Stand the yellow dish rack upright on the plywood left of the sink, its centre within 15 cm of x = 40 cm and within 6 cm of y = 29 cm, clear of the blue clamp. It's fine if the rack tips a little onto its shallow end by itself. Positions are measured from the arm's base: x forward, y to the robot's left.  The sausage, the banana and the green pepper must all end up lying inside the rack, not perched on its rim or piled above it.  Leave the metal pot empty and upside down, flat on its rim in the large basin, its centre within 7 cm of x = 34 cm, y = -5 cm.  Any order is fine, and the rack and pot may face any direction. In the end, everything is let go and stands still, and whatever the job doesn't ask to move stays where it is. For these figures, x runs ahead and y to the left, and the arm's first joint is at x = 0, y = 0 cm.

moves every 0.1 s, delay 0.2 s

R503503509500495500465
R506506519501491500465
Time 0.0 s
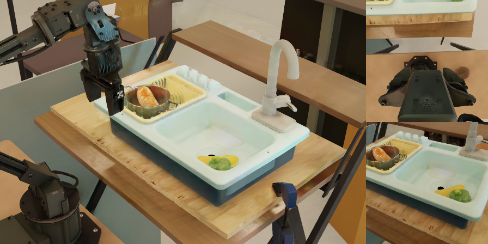C533 R470617434506600500435504576056

R509509528500485501479
R512512534500482501500
R508510526500487501500
R507510526500487501500
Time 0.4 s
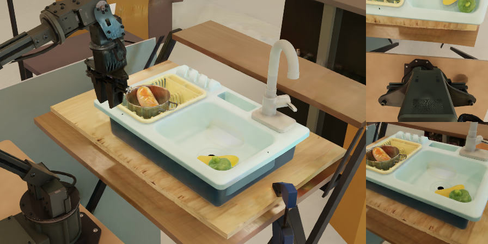C533 R472620441505600501425504566022

R510511531500484501500
R508509526500487502500
R508508527500488501500
R511509533501484500500
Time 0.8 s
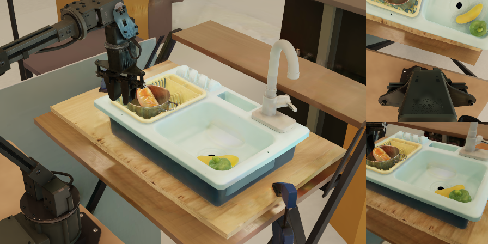C533 R475624450503600499414503550022

R508508527501487501500
R508509526500488501500
R511510532501484500500
R508509527501488501500
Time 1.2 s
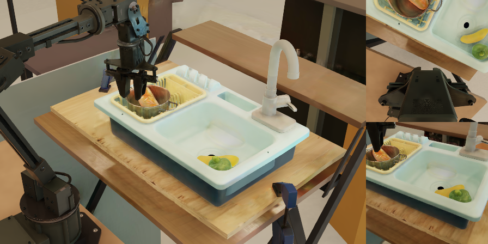C533 R479627460503600498406503533022

R508510527500489502500
R510510533501484501500
R507509527501488501500
R507510527501488502500
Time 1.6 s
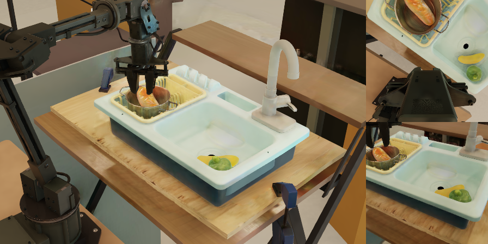C533 R483630470503600498401503514022

R510510533502485501500
R507509527501489501500
R506511528501488502500
R508510532501485502500
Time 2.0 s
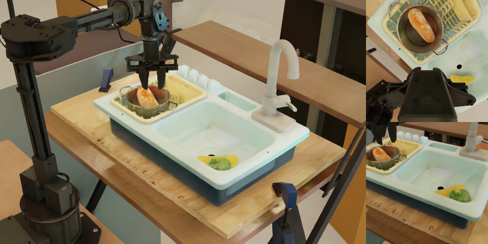C533 R487634480502600497400502495022

R506510527501489502500
R505512522501493502500
R505512520502494501500
R504512519502495501500
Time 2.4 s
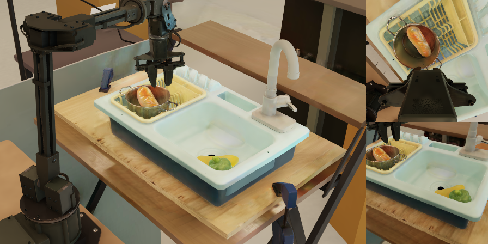C533 R490637489501600497403501477022

R503511516501496501500
R502508514502497501500
R502506512502497501500
R502505510
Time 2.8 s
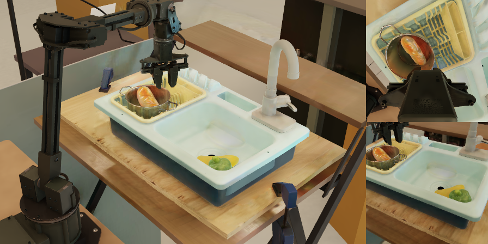C533 R492641494501600496404500471022

R501506509
R500506509
R500506509
R501505508
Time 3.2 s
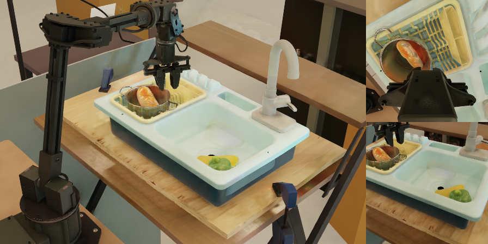C533 R494644496501600496405499469022

R500503506
R499501506
R499499505
R499500505
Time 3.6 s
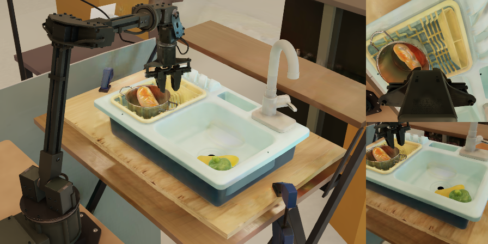C533 R494645497501600496405499469022

R498500505
R499500504
R499500503
R500500502
hold
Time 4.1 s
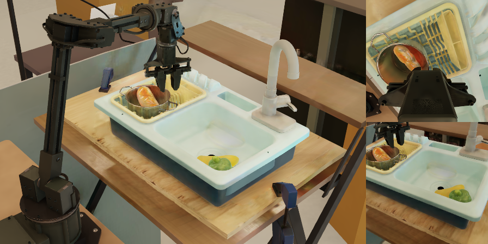C533 R494645498500600497405499469022

hold
hold
R503505496
R507510491500501500500
R506520491
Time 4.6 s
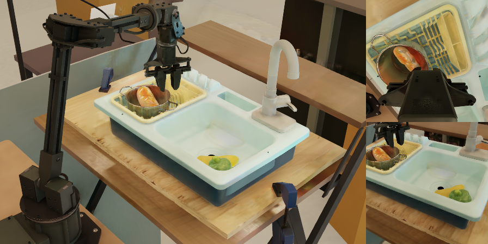C533 R494645499501600498405500468022

R503528492498502501500
R501524493498502502500
R501517494498502502500
R502510496
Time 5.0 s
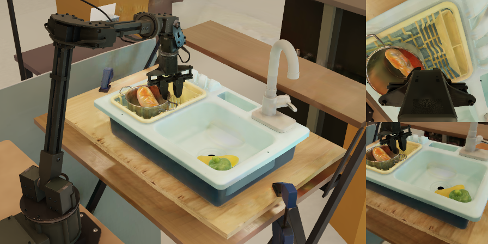C533 R495652499502600501405502468022

R501508495
R501506495498501500478
R501504495498501501478
R501503496499501501491
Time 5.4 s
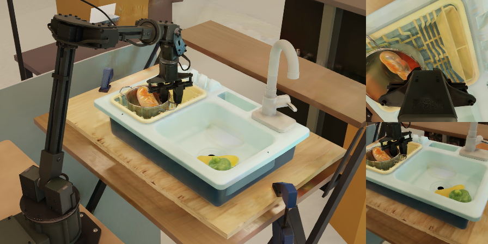C533 R495655499501600500405501468015

R501503495499500500493
R502503495498500500493
R501503496498501500493
R501492497
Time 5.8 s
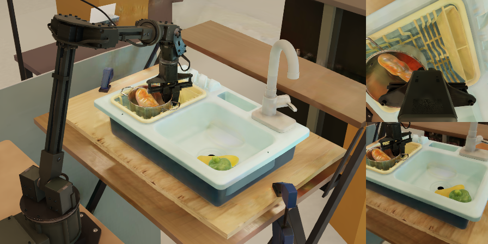C533 R495655499501600500405501469007

R500482498499500500493
R500465501
R500452501501500499493
R500457504503499498493
R500468503503499498493
R499481501
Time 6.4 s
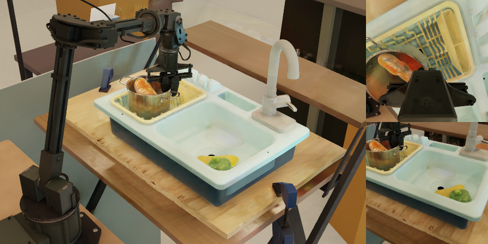C533 R495647498498600497405498469007

R499488500
R499491500
R499491500
R500491499
